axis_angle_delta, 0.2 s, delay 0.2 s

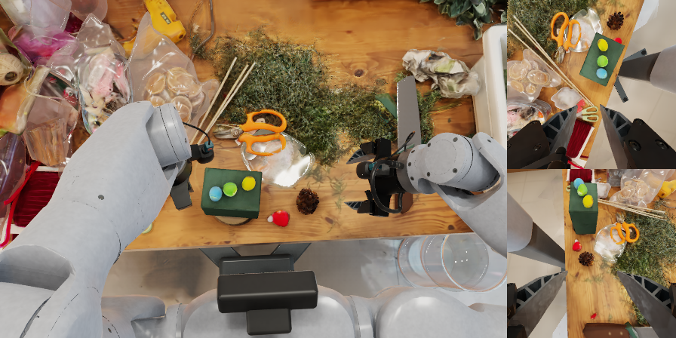R 243 -183 191, 7 49 -87, 99 -14 0, 77. L 256 146 249, 0 0 -100, -96 -29 0, 35. Camera 100 14 1074, 20 -1 -98, -5 -100 0

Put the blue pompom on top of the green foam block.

done
